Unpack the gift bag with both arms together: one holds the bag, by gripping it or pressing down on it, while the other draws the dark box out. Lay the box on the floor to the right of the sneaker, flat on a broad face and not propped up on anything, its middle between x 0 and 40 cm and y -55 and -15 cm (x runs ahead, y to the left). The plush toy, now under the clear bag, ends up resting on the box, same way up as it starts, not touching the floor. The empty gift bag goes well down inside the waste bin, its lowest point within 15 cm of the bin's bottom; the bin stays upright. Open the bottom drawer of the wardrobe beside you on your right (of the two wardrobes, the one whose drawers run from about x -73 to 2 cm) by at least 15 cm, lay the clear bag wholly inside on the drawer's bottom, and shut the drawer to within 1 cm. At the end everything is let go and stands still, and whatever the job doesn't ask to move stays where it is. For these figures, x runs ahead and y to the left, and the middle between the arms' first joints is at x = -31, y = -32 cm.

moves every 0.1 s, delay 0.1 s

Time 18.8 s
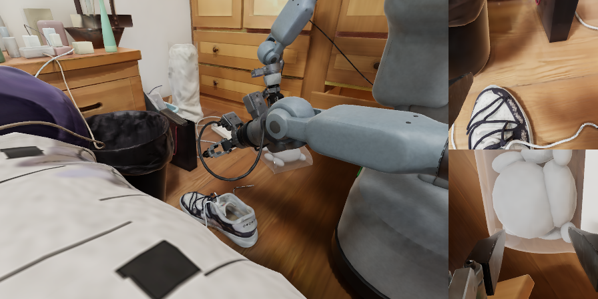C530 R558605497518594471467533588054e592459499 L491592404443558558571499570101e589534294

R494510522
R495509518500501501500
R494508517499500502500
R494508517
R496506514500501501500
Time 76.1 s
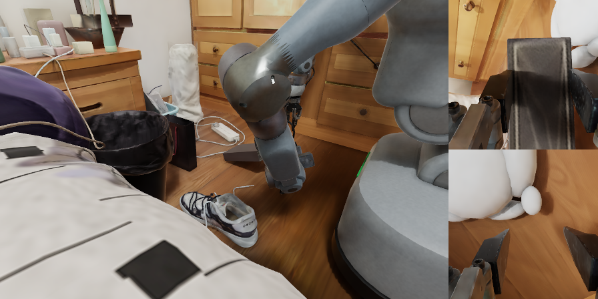C530 R575615504500600503463498593047e610456508 L546613455510524597531591474040e510522342

L502508495
L501506495
L500503497
L501502497
L501502497
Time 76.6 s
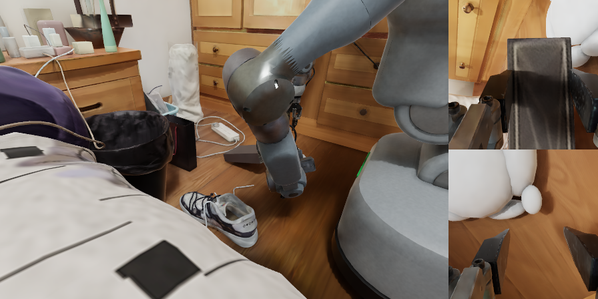C530 R575615504500600502463498593047e610456508 L547615454510523597530592475040e511524343

L501502498
hold
hold
hold
hold
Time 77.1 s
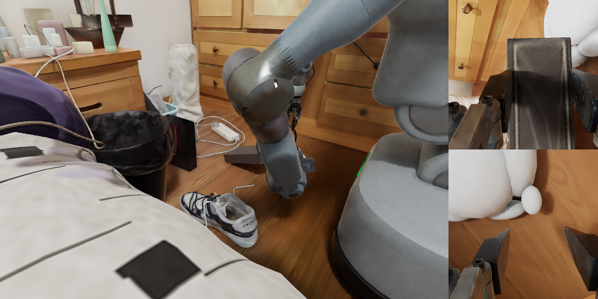C530 R575615504500600502463498593047e610456508 L547615454510524597530592474040e511523343

L499508502497501500540
L498516504493502500540
L496520506492502500540
L495519506492502499538
L496519506492502499524
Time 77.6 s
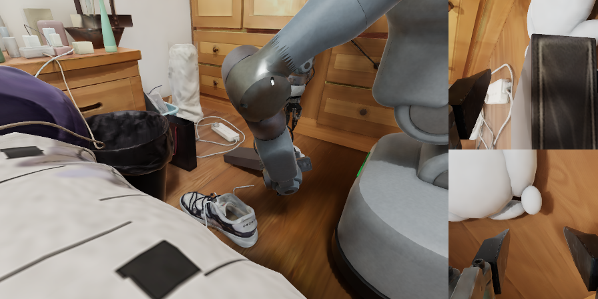C530 R575615504500600502463498593047e610456508 L547622456513534593530588464087e511523346

L495519506492502500514
L498518504491502498500
L499516502490502496500
L502510498489501492500
L506505495488500488500
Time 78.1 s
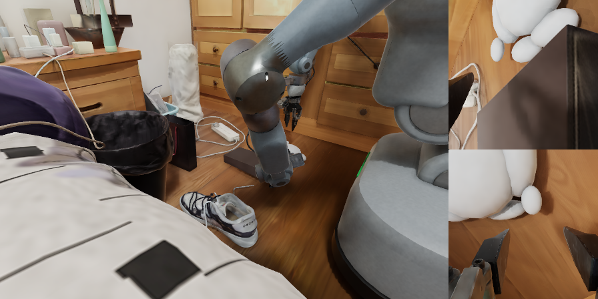C530 R575615504500600502463498593047e610456508 L546631457519549585535578448101e509521349

L508499494489499487500
L507494495489498487500e492492491
L506475495491494488500e488487479
L504456498493489489500
L506449500494487488500
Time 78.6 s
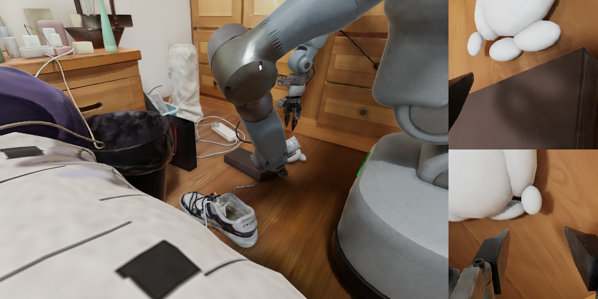C530 R575615504500600502463498593047e610456508 L547625453523560577556557439101e504515344

L507449501495487488500
L497457500496486490489
L490463502497486491489
L479472503499484493492
L472477505501484494500e504501477
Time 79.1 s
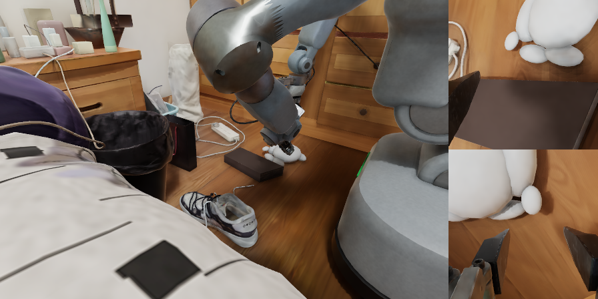C530 R575615504500600502463498593047e610456508 L543606453512562578579542454091e500508333

L483489501500491496500e505503484
L481492501500490496500
L474489503500485495500
L479492501500489496500
L481490502500490496500
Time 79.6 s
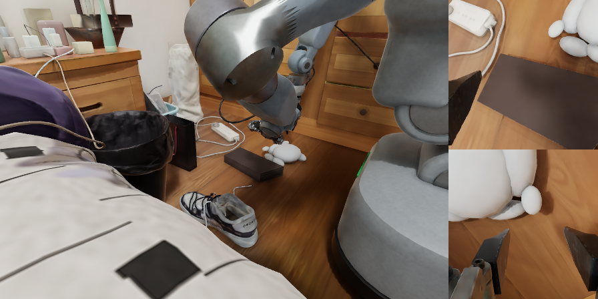C530 R575615504500600502463498593047e610456508 L531601453500561579589536473090e501508326

L472489502500486495500
L479490503501490497500
L479491502500489497500
L473491501500485495500
L479490502501490496500
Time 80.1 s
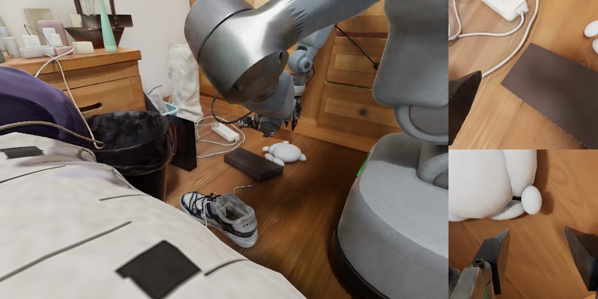C530 R575615504500600502463498593047e610456508 L519596454486561578596529495090e502509323

L479491501500490496500
L472490501500486495500e507508494
L479490503501490497500e507508495
L479492502500489496500
L473490502500485495500
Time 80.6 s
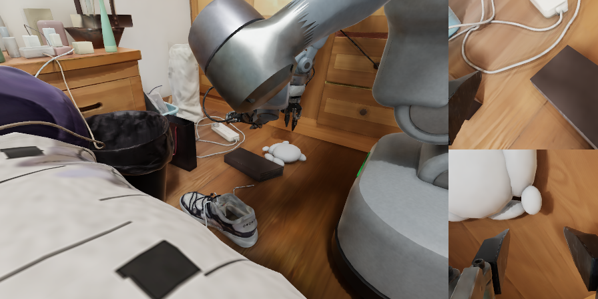C530 R575615504500600502463498593047e610456508 L508593454475563574597522514090e504511322

L479489504501490497500
L480491503500490496500
L473491501500486494500
L478489504501490497500
L477491502500489497500
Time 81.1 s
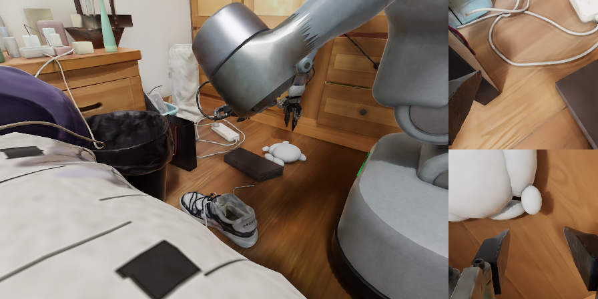C530 R575615504500600502463498593047e610456508 L496587455464564568593516534090e505513324

L472491502500485495500
L478490504501490497500
L477492502500490497500
L471491501500485495500
L477490504501489497500e496498512
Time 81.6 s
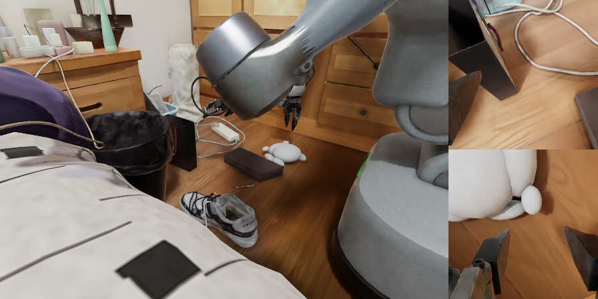C530 R575615504500600502463498593047e610456508 L485583456454567558583509555090e506515328

L476490503501490497500e494496513
L470490501500486496500
L476490503500489497500
L479490504500490497500
L477493501500489496500
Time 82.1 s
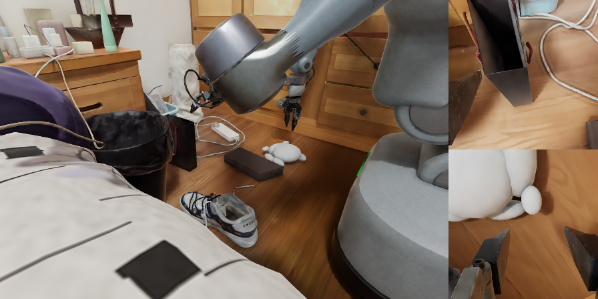C530 R575615504500600502463498593047e610456508 L475579457448570548571504570090e505515334

L476490503501490497500e495495515
L484494501500494498500e493492509
L488495502500495499500
L489498501500494498500
L489497501500494498500
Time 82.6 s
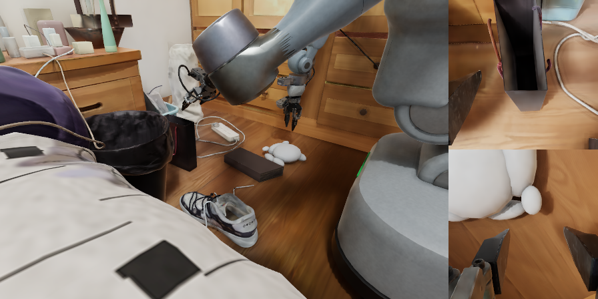C530 R575615504500600502463498593047e610456508 L468575458445572542561501579090e503514340

L489496501500495499500
L492497501501497499500e496494505
L492497500501497498500e495493504
L491498499500497499500
L492498500499496499500
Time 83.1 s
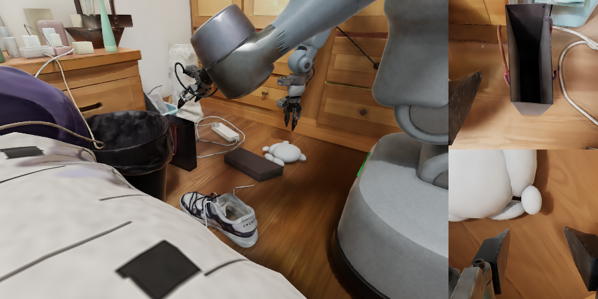C530 R575615504500600502463498593047e610456508 L463573458444573538556499583090e502513343

L495499501500497499500
L497498501
hold
hold
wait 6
R498511499500499500500 L494513504
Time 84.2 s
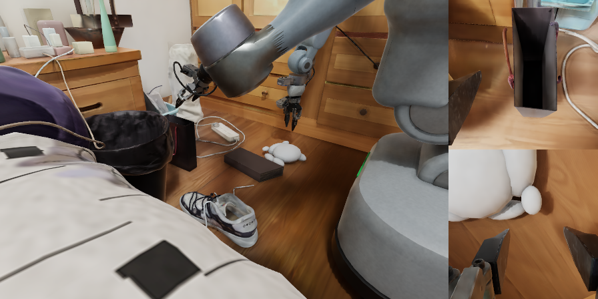C530 R575615504500600502463498593047e609457508 L462573458444574537553499584090e503513345

R497521499500498500500 L487526507
R498523498499497500500 L487532504
R498524498 L486532504
R497526499500498499500 L484532507
R499520498 L487525504
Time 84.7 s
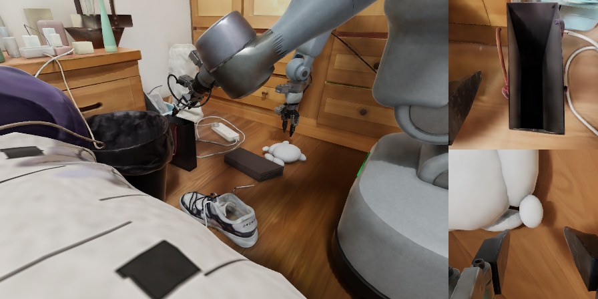C530 R574626504500600502460498592047e606465507 L456586463444573538554497584090e504515349

R500520499e501521499 L485522505
R500524500e503525499 L483523510
R502523498 L483522508
R502518499 L484519504
R500510499500500501460 L491509502499499500460
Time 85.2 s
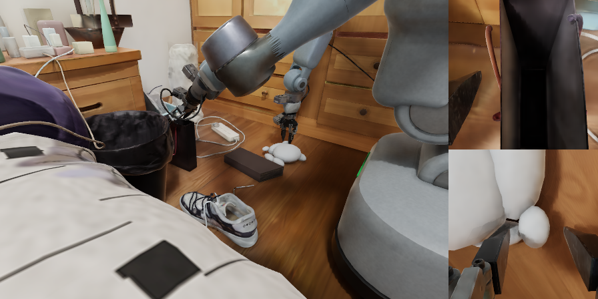C530 R573636504500600502459498591041e605474505 L449597467444574537554498584086e506516356

R501504499500500500460 L496503500499499500460
R501501499500500500464 L499500500499500500460
R501501499499500500477 L500500500499500500460
R501501499499500500478 L500500500500500500460
R501501500500500500478 L501500501500500500460
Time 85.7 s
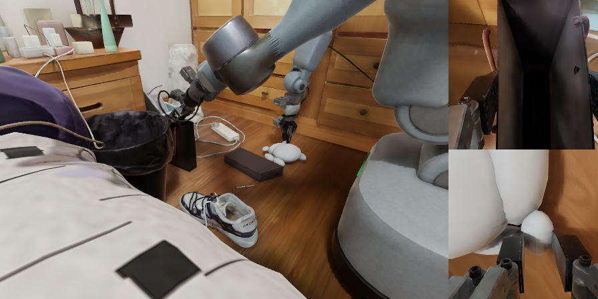C530 R573637503500600502459498591022e605476505 L448597467443574537553499585057e506516358

L501500501500500500460
hold
hold
R501495500 L500494500
R501490500 L500488500
R499477501 L499466501
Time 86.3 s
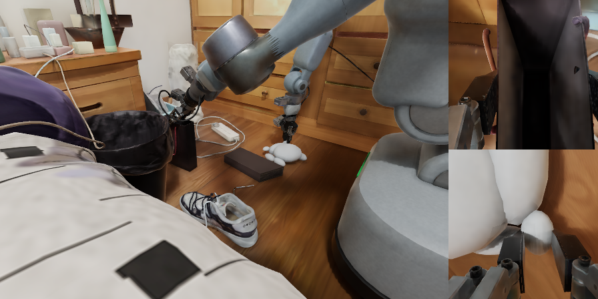C530 R574635503500600502459499591022e605473506 L448595467444574536553499585057e505514357

R498466502 L499448502
R488463496 L498437505
R479466489 L500437505
R474474485 L500447504
R473479486 L500454504
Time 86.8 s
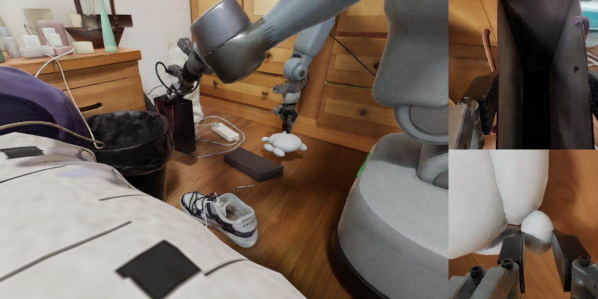C530 R568620500501600502459498591022e606463507 L448570467444574536553499585057e500509354

R475482487 L500460502
R483488492 L499473502
R483488492 L499472502e490482499
R481485490 L500469500e488478499
R473481486e480484489 L497458501
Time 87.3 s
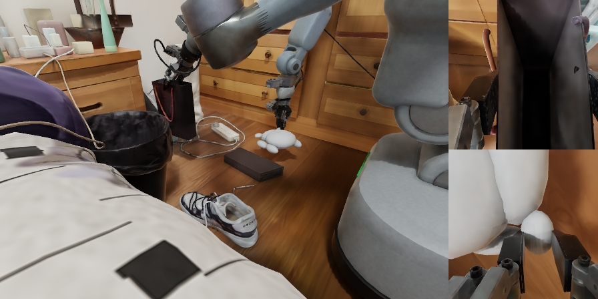C530 R560614495501600502460499591022e602458504 L448554467444575536553499585057e497502354

R481487492e481486489 L499473502
R484488494 L500474502
R484486492 L500468500e490476500
R475482487 L498458502e488468500
R482488492e485488489 L496471500
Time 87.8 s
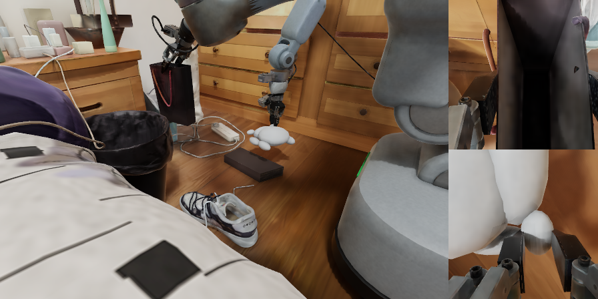C530 R550607489501600502459499591022e595452500 L448539467444574536553498585057e493493354

R483488493e484488488 L499475500
R483485493 L501471499e493475501
R478483490 L498461502e491468500
R482488492 L496470501
R485490494 L499480500
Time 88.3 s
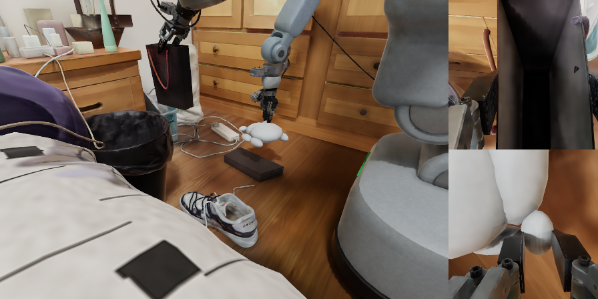C530 R542601484500600502459499591022e589448496 L448525468443574537553498585057e489481354

R487490495e490491491 L500483499e496478499
R486490495e490490490 L499481500e495472498
R489491498 L497481499
R492493499 L499487499
R493494498 L500491500
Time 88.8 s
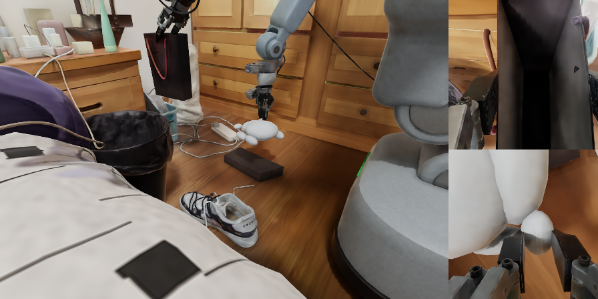C530 R538598482500600502459498591022e586445493 L448518467444574536553499585057e488472354

R493495497 L500491500e498478498
R493495498 L500491501e498474498
R493495498 L496489498
R493495498 L498492499
R495496499 L499495499
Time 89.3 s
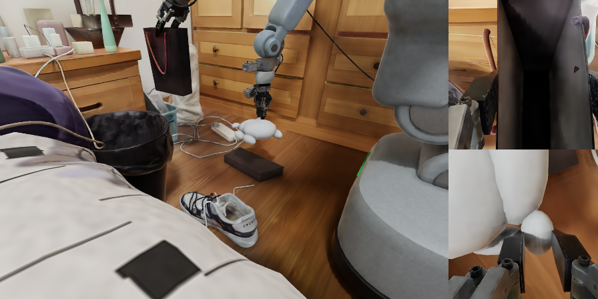C530 R535596480500600502459498591022e585444492 L448514467444574537553499585057e487465354

R497497500e495496495 L499498499e500487499
R498498501e496496495 Le500488499
R498498502 L498498499
R499498501
R498498501
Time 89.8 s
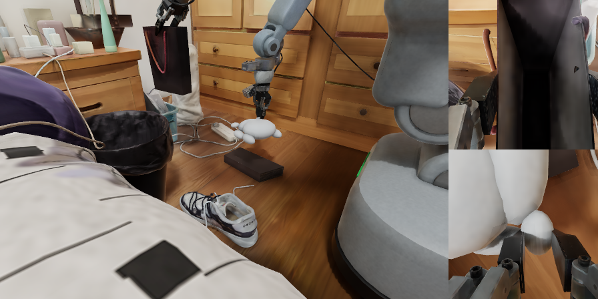C530 R535596480500600502459498591022e584443491 L448513467443574536553499585057e487463352

hold
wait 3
L494499486
L488498472
L484497464
L492497479
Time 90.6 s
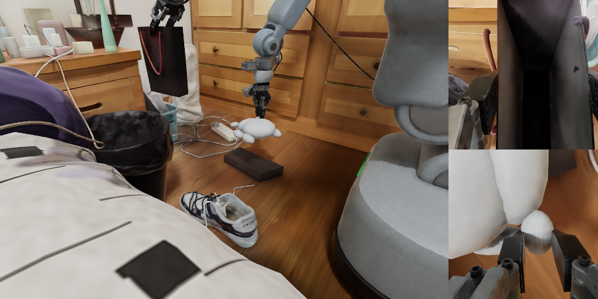C530 R535595480500600502459498591022e584443490 L444513458443574536553499585057e487462345

L493497479e501489478
L490496473e502488472
L483496463
L491499477
L493499478
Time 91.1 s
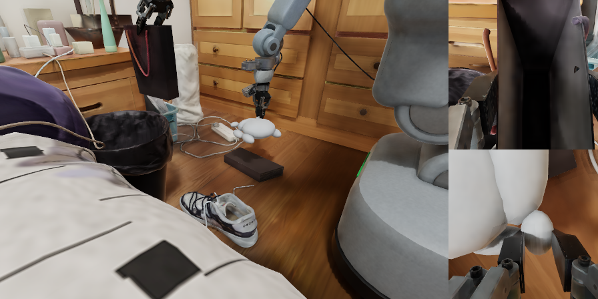C530 R535595480500600502459498591022e584443490 L438512445443574536552499585057e488460331

L491499472
L484497464
L491498478e505491480
L492498478e506490481
L490498471
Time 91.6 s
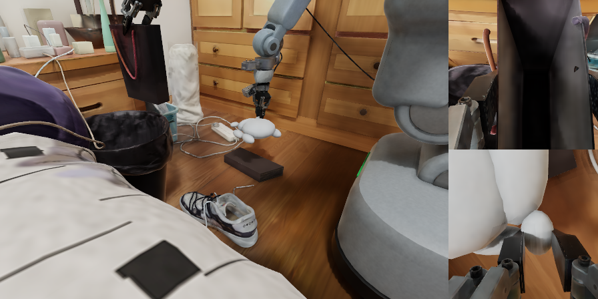C530 R535595480500600502459498591022e584443490 L434511434444574537554498584057e490459320

L484498463
L492499478
L492499478
L490500472e510495478
L484499463e512494473
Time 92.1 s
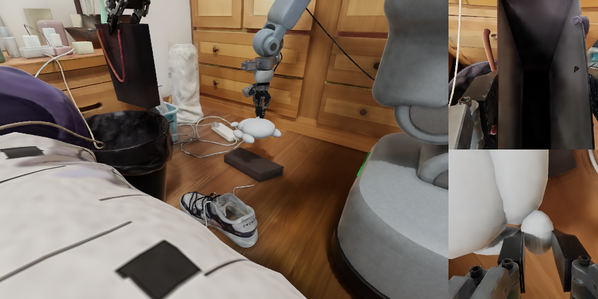C530 R535595480500600502459498591022e584443490 L428510419444574537553498585057e494458309

L492499478
L493509481
L492518478
L493518478
L499524490
